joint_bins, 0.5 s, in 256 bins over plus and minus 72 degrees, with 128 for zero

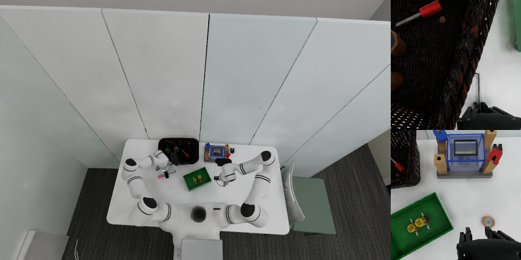R joints 77 74 6 118 -124 55 111, 272 -147 115, 22 4 -98, -1 -100 -4, 29. L joints -55 -84 -20 -69 -81 54 203, 322 226 15, 0 -1 -100, -94 -35 0, 3. Camera -141 22 1462, 50 1 -86, 3 -100 1

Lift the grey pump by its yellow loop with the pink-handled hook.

100 112 139 140 105 103 137 116 134 143 123 98 135 125 89 0
